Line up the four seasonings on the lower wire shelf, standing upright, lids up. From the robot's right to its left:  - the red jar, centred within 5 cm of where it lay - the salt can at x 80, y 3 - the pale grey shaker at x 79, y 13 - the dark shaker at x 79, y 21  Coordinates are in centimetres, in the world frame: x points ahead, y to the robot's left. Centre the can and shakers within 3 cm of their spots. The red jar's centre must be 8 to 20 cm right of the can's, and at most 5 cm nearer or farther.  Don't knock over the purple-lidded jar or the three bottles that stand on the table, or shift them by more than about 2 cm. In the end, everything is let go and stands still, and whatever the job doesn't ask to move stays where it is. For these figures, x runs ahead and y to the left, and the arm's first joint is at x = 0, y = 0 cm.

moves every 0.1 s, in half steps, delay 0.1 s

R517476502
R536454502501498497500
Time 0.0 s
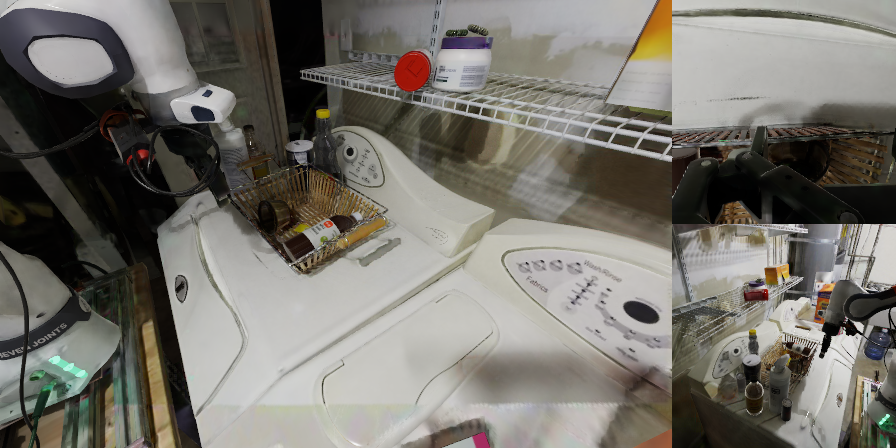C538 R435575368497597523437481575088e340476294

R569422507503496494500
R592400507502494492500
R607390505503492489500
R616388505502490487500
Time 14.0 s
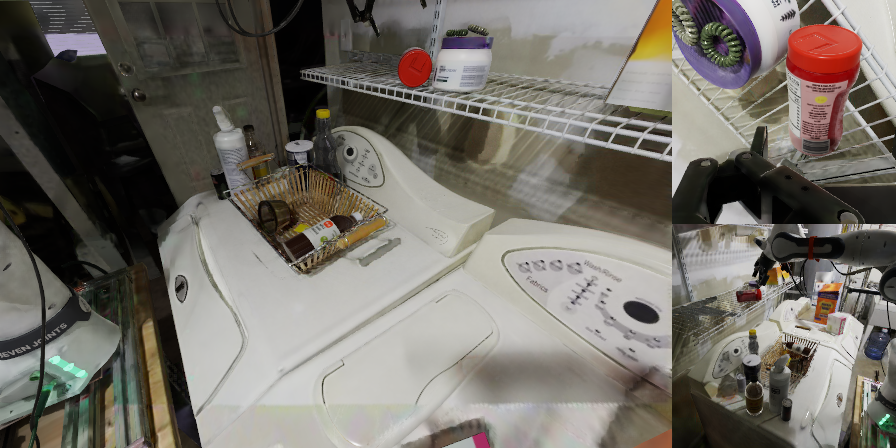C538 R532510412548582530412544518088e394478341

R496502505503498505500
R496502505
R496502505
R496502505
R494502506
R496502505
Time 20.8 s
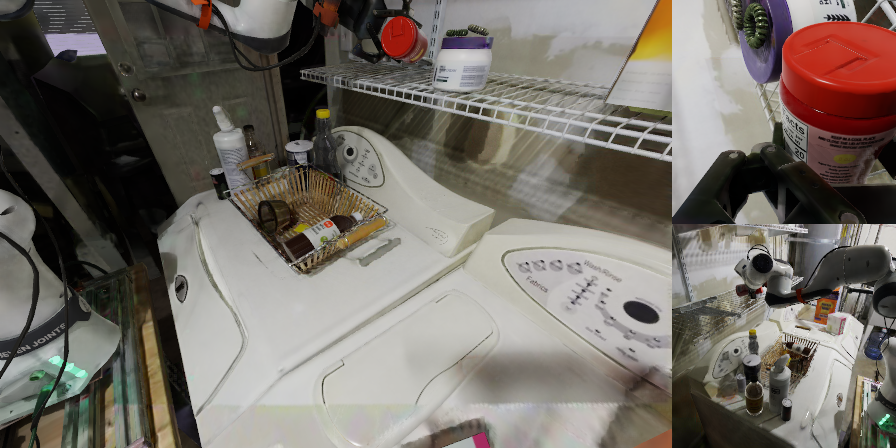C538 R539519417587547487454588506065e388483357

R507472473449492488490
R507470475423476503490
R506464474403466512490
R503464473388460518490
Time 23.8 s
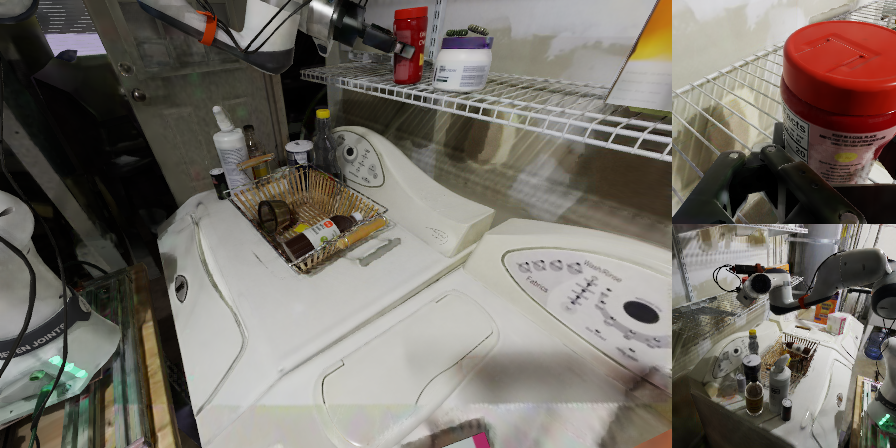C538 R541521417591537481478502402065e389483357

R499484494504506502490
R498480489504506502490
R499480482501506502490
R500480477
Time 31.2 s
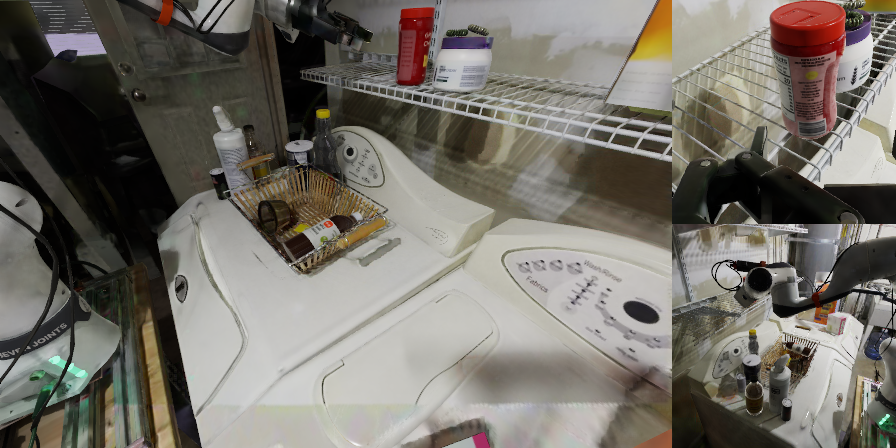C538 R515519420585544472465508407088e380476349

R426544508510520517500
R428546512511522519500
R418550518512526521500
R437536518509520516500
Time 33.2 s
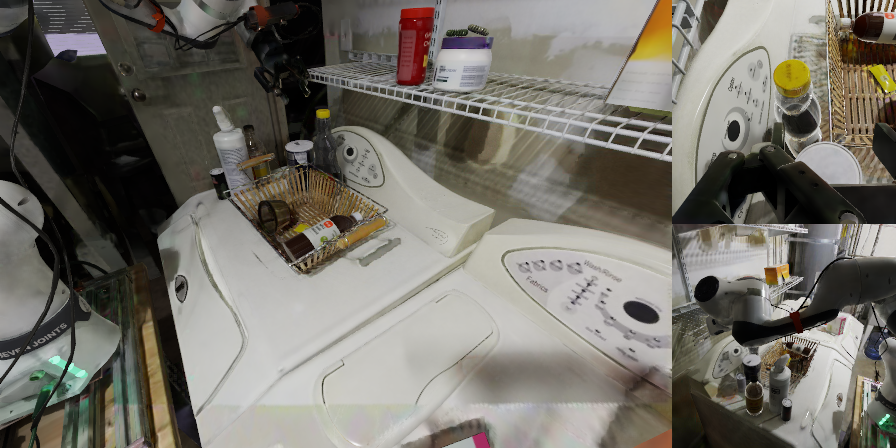C538 R470551443543578455421509439066e378491372

R472560555505520513500
R471564558508522514500
R466574566509524516500
R476560555507518512500
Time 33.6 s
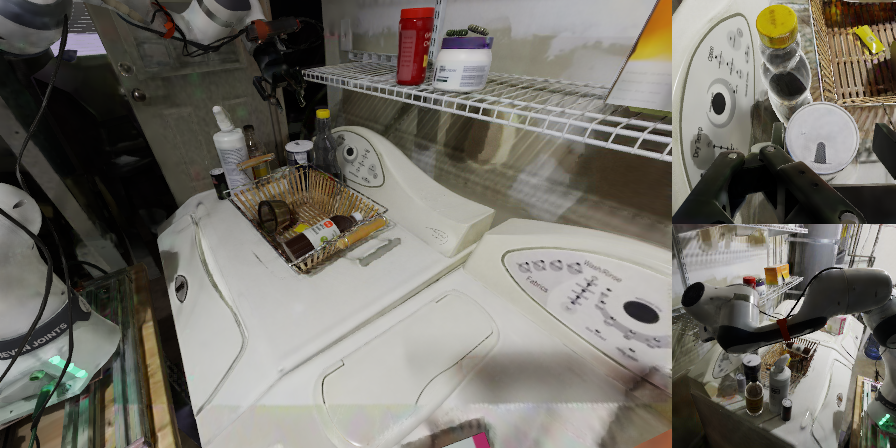C538 R465559449533583455415506448066e381499378

R477566557506518510500
R479570559507518512500
R475574561508520514500
R480568553507516512500
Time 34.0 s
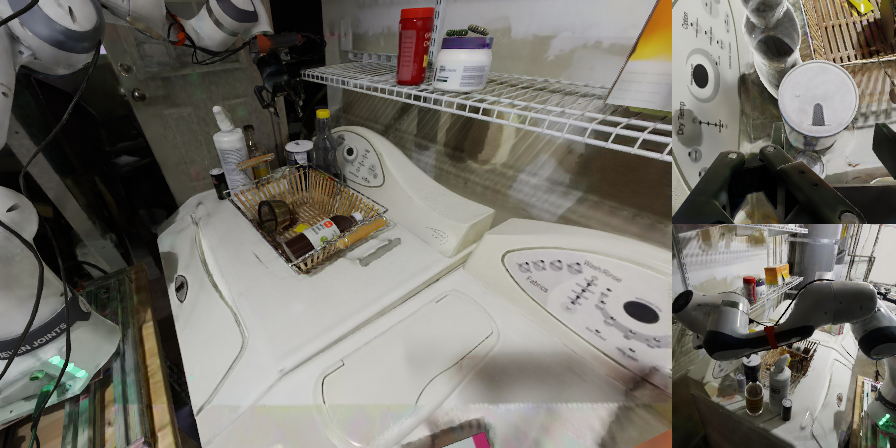C538 R462566454526585455411503455066e385506383

R487564545504510507500
R492558537503506505500
R490552531
R489546525
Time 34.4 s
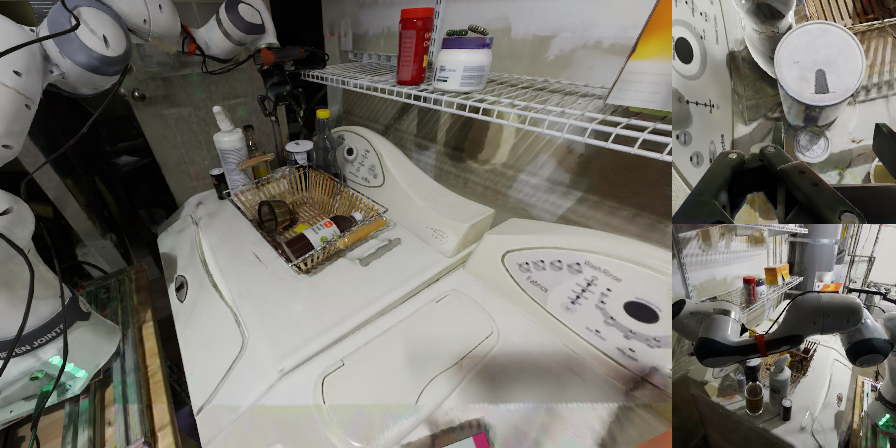C538 R461574459522587455409502459066e388514387

R490540522
R490536519
R490534519
R491536517
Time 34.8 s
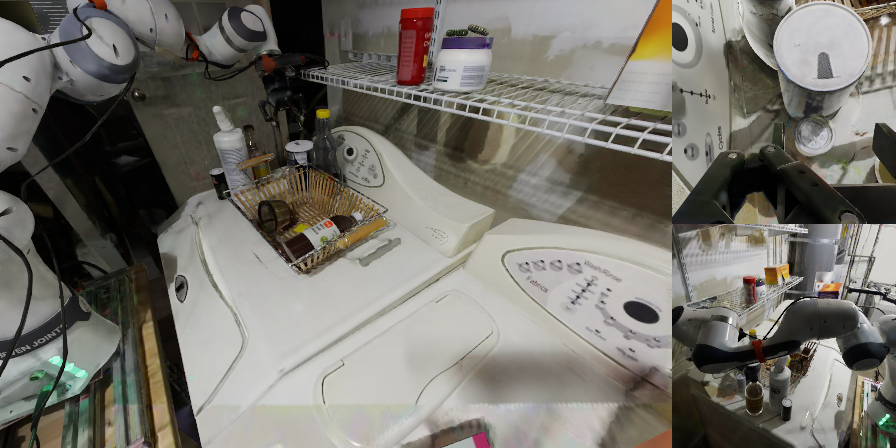C538 R461577460522587455409502459066e389517388

R491536517
R491532517
R493528516
R495522515
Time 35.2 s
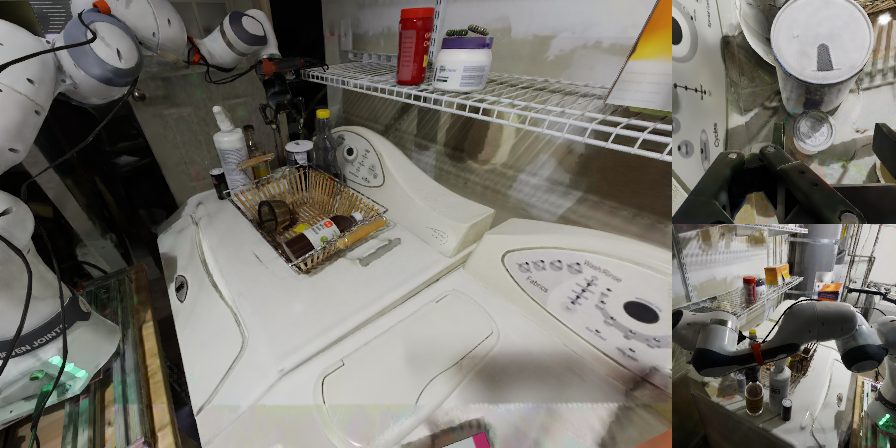C538 R460579461522586455409502460066e389518388

R495520515
R495518515
R495518515
R495520515
R494520513
R494520513
R494520513
R495520512
R495520512
R495520512
R494520513
R494520513
R494520513
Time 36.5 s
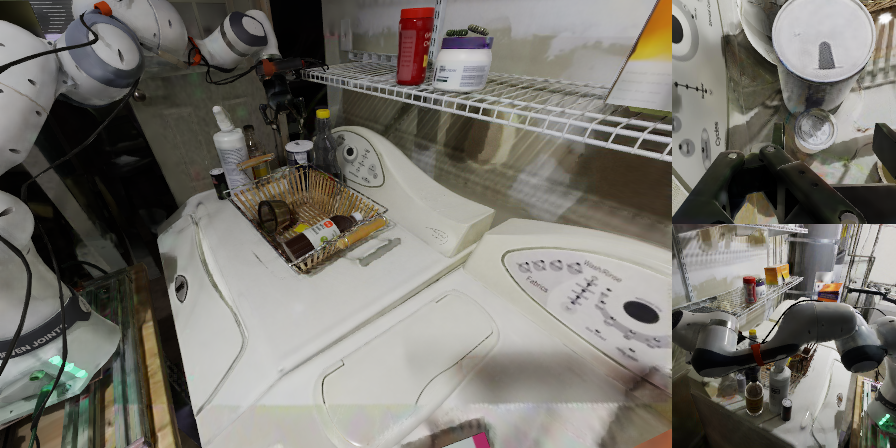C538 R460579461522587455409502460066e389519389

R494518510
R499512505
R499504503
hold
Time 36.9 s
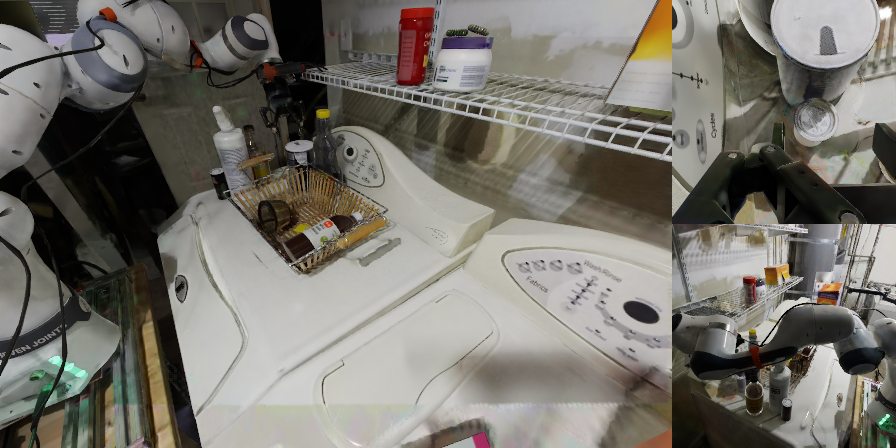C538 R460582463521587456409501459066e389520389

hold
R497496499
R496498498
R498498497
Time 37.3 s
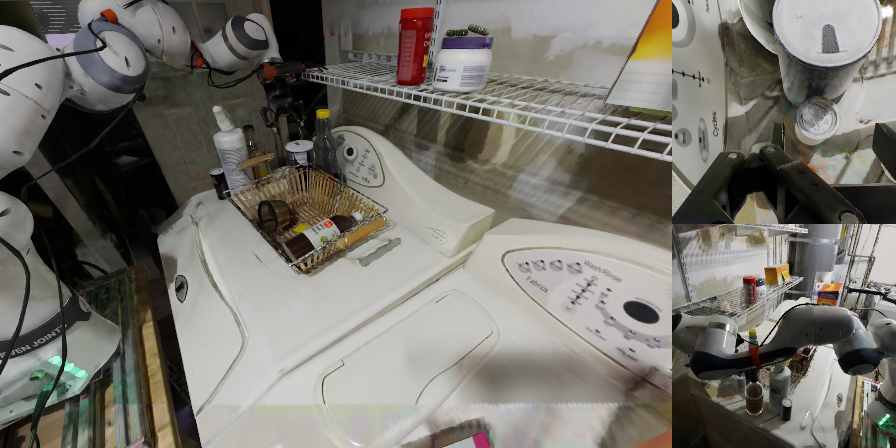C538 R460582463521587456409502460066e390521389

hold
R498500497
R500520496
R501542495
R504562491498502501500
R506574490
R507558492
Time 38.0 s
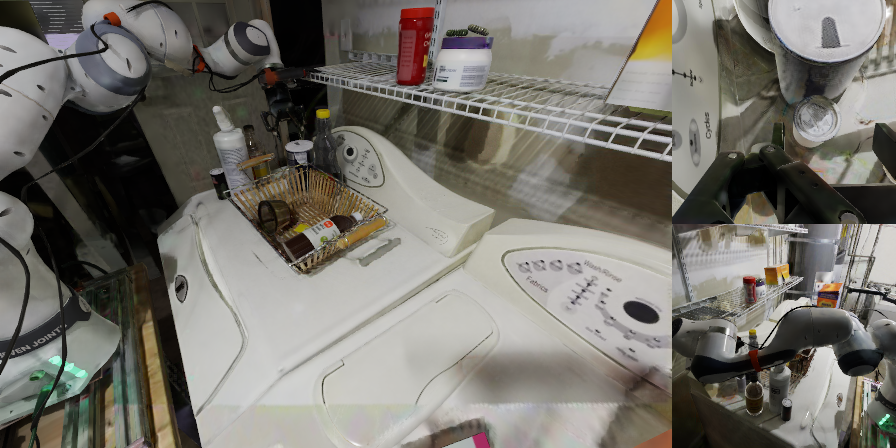C538 R460588462520587454408500460066e390522390

R506552490
R506542490
R504532491
R503528489
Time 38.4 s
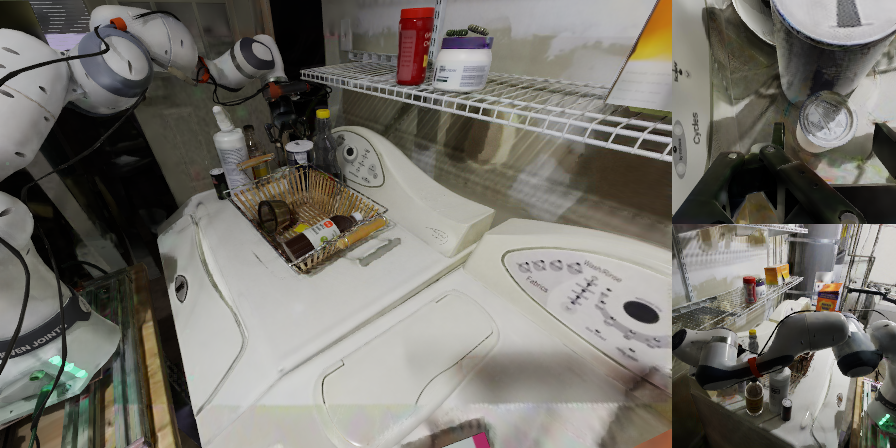C538 R461595461520587454408500461066e390523390

R500524488
R498520489
R497518488
R497514488
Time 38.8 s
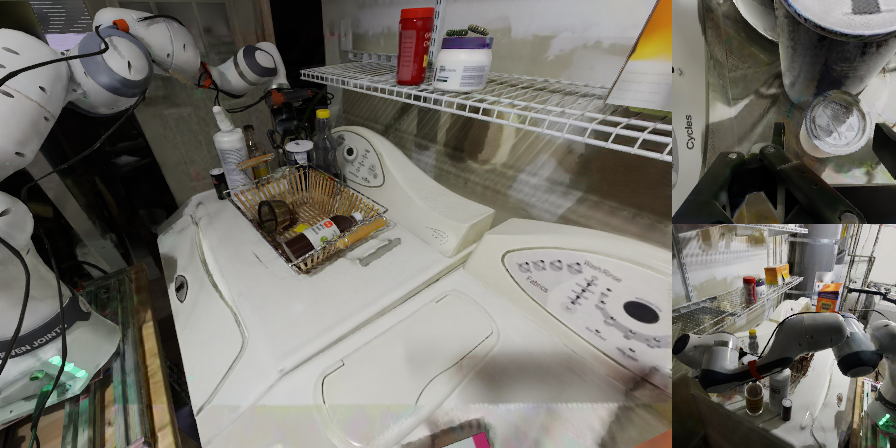C538 R462599460520587454408500461066e390523390

R496510489
R495508487
R496508486
R495504487
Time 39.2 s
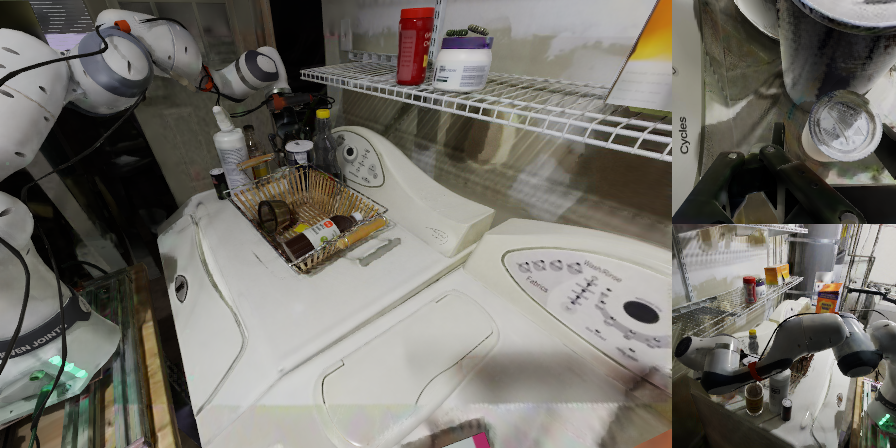C538 R463602459520587454408500461066e390522390

R493500488
R492494491
R492492493
R492492493
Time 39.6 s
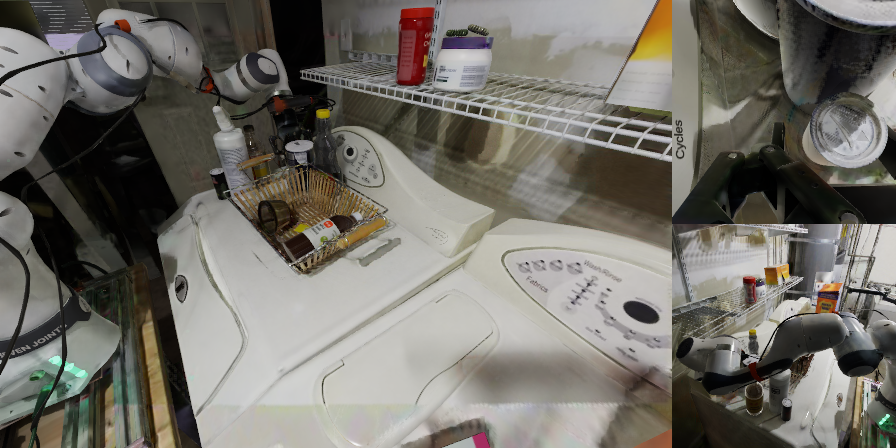C538 R463603459519587454408500461066e390522390

R492492493503500498460
R493494492503500498460
R493494492502500499460
R493494492502498499460
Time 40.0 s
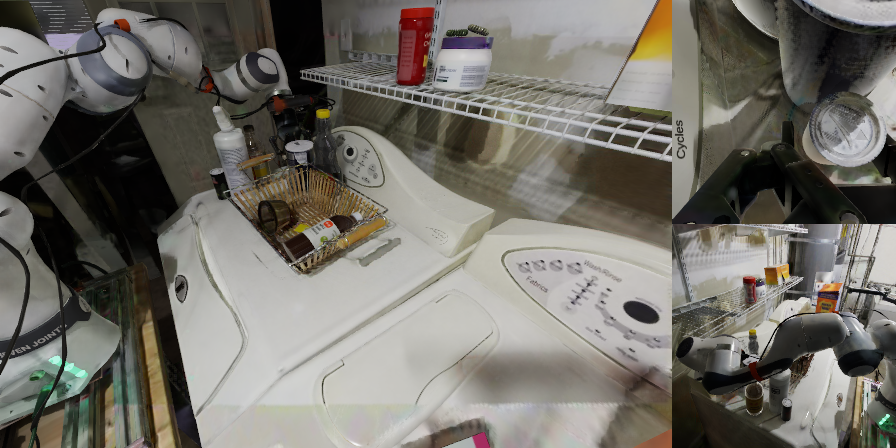C538 R463603459519587454408500462046e390522390

R493494492502498499460
R493494492502498499460
R493494492502498499460
R493494492502498499460
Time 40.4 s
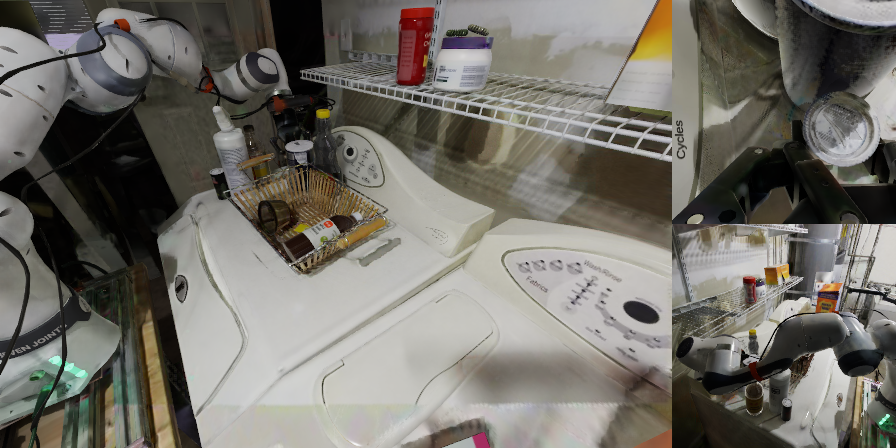C538 R463603459519587454408500462042e389521390

R493494492
R493494488
R493498483
R497504479
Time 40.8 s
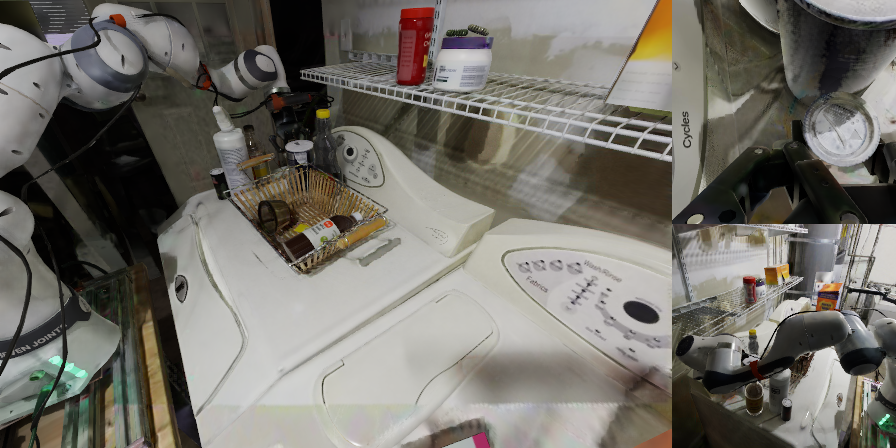C538 R462600460520588457408502461042e388519389

R501512478
R504516479
R504516479
R505514481
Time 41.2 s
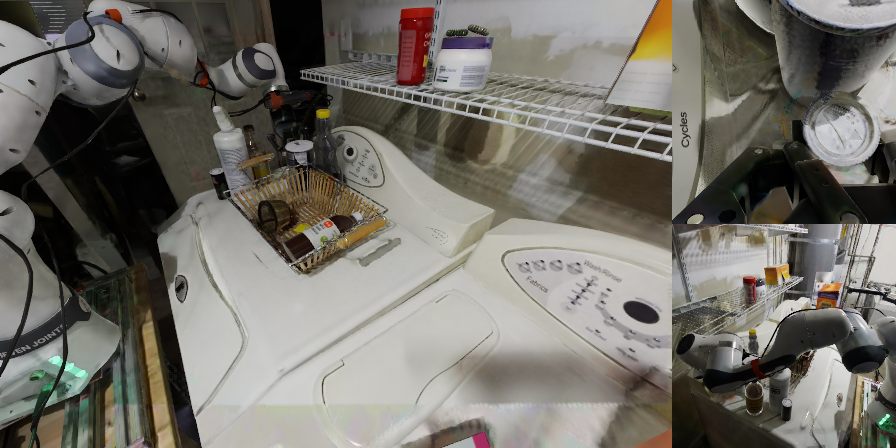C538 R462600460520588457408502461042e388518389

R503514482
R503512482
R503512482
R503512482
R503512482
R503512482
R505510485
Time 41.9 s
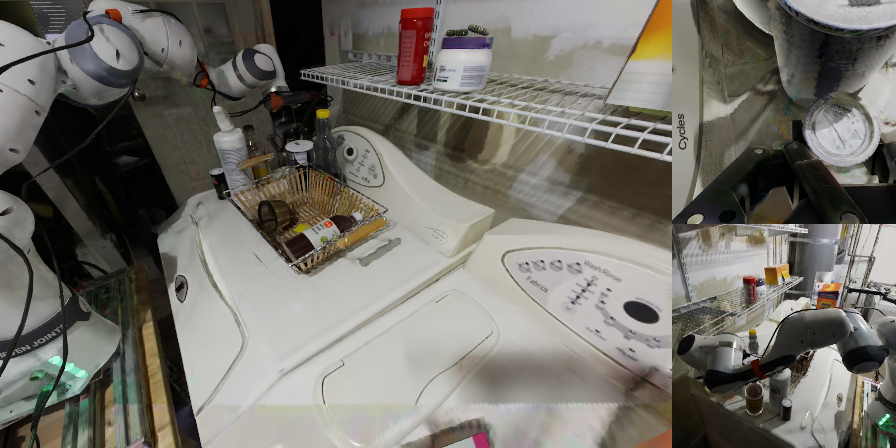C538 R462601459520588456408501461042e388518389

R503508489
R502504496
R502500499
hold
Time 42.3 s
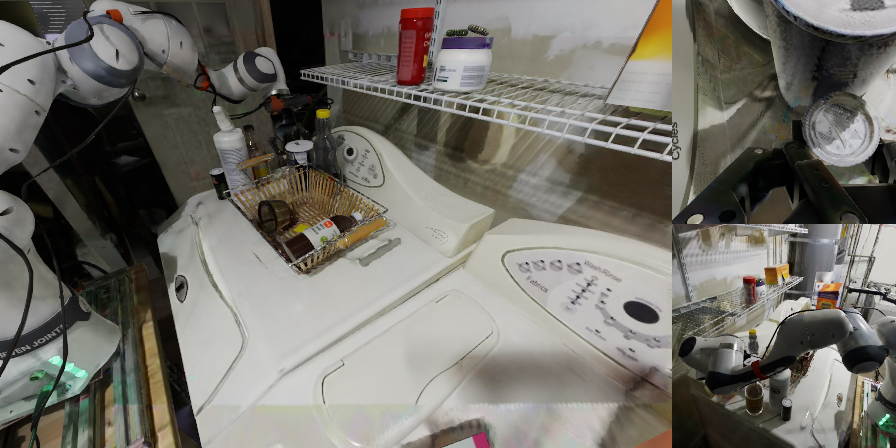C538 R462602458520587455408501461042e388518389

hold
R498476504
R495456507
R487414517500498500490
R481378523498494501490
R476354526497478502490
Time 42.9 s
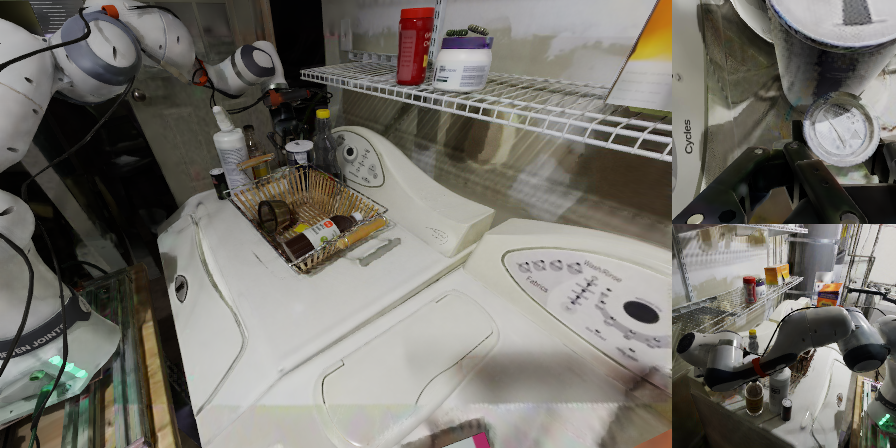C538 R461594460522587457408503460042e387515388

R475348528497462502490
R474350527495450503490
R472354523495446503490
R471356517493444504490
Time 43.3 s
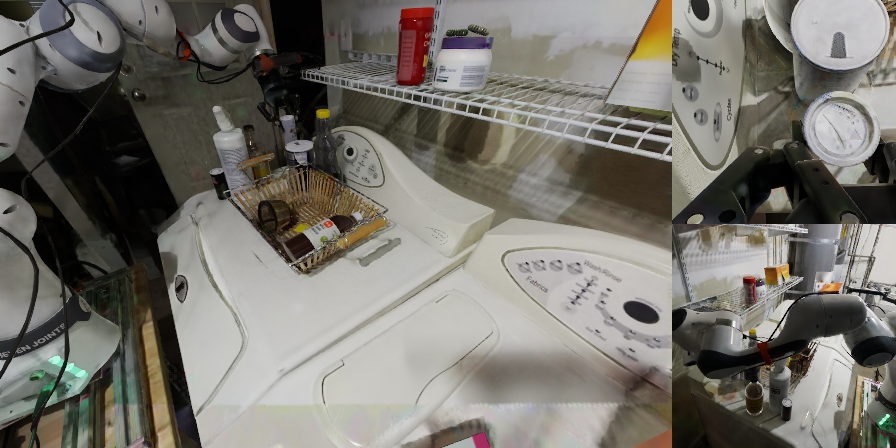C538 R459570466532587463419505442042e384508385

R472358512493444504490
R481358507493442504490
R489358504494442506490
R514362496494440506490
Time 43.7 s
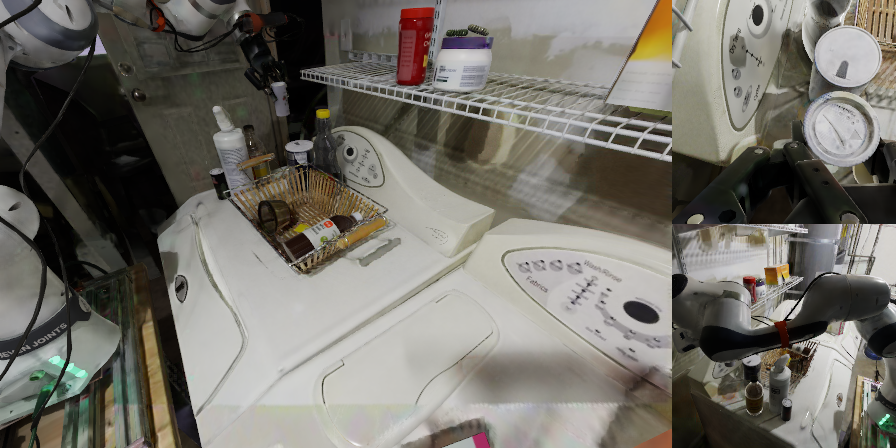C538 R455547469541587472438504422042e380499379

R538368490496440505490
R574384476497440502490
R598400466498440504490
R604428465498446504490
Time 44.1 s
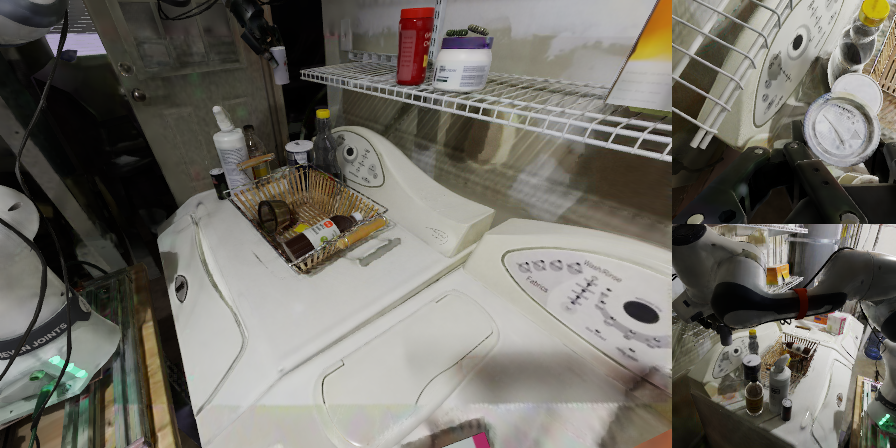C538 R465525466548587486466503406042e381491370

R598448466496452505490
R589460474497456502490
R561478486498466504490
R559482491498468504490
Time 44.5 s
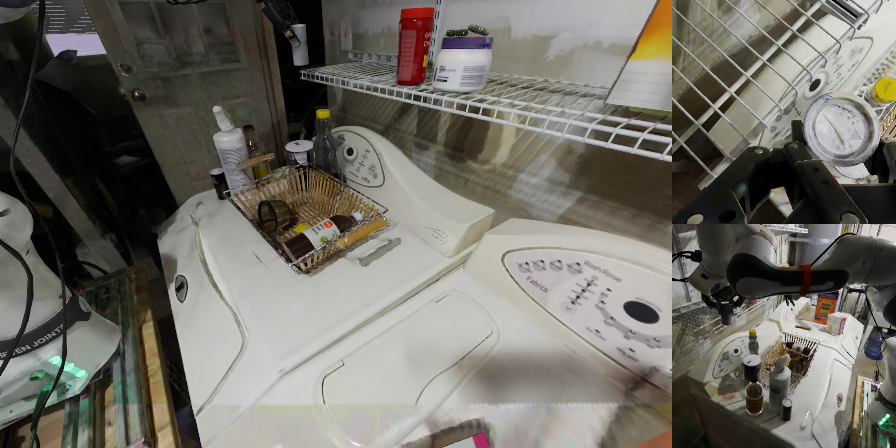C538 R478518461550586493483502401042e384487365

R565484492499466505490
R579480493500464504490
R570484494501470506490
R576494495500470504490
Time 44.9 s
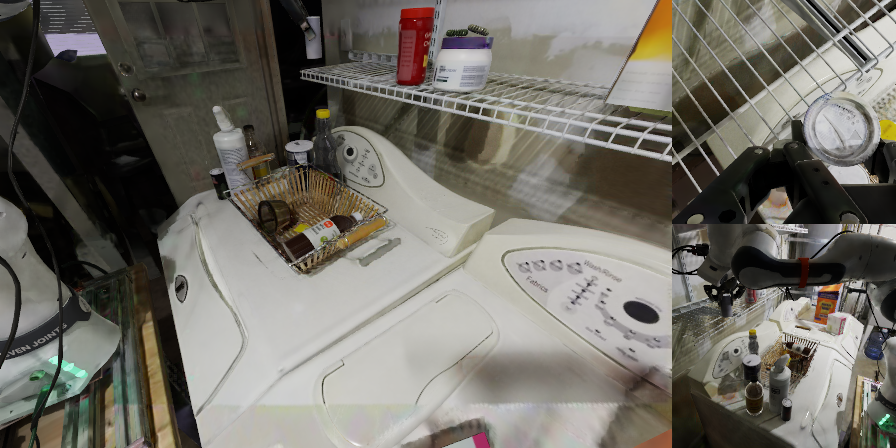C538 R489514458551586500499501400042e388486361

R579502501500466504490
R588506504502464503490
R577510509502470503490
R570528513502478503490
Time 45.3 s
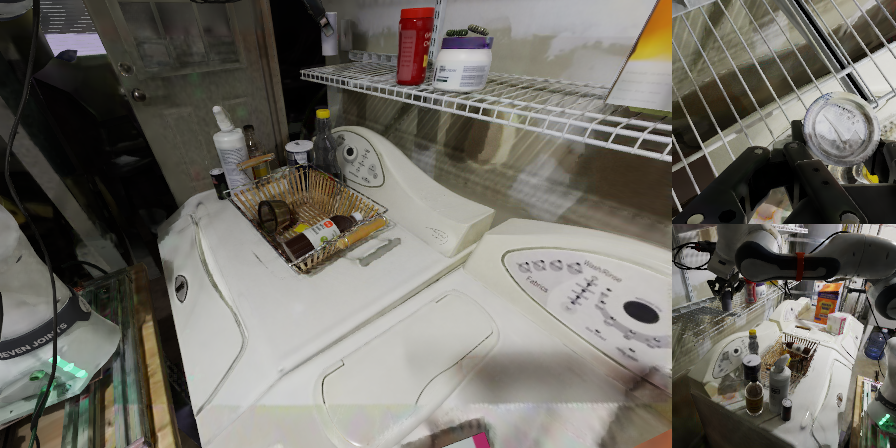C538 R500514456549587507513501401042e392486360

R558538520501484502490
R549544525501488502490
R543544526501492502490
R535534521502494503490
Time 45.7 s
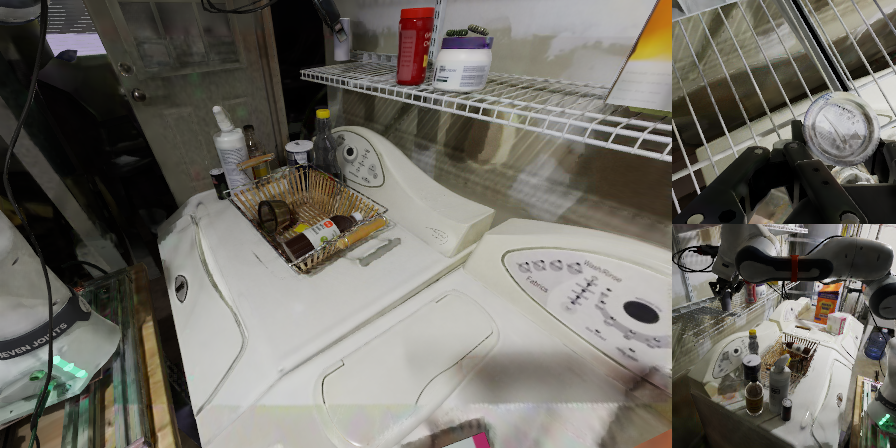C538 R504518457549587508517500401042e394487360

R527528519502494503490
R522524517502494503490
R519524517503494501490
R518526515
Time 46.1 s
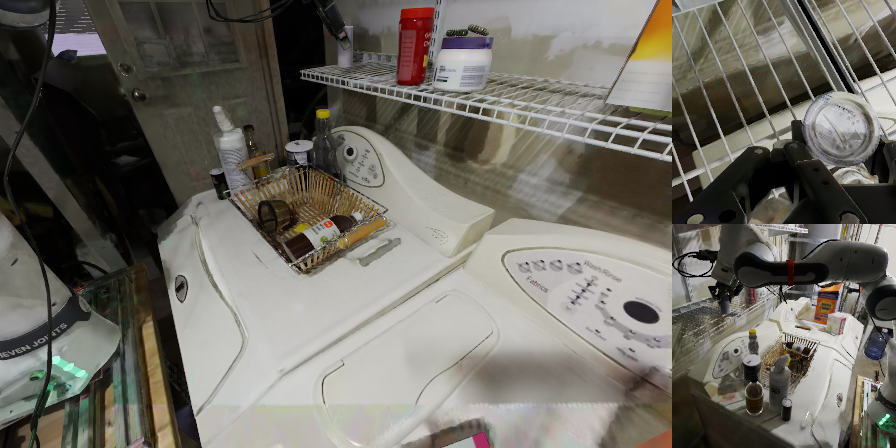C538 R506521457549587509517500402042e395488361

R516530512
R514532508
R513526506
R512518505
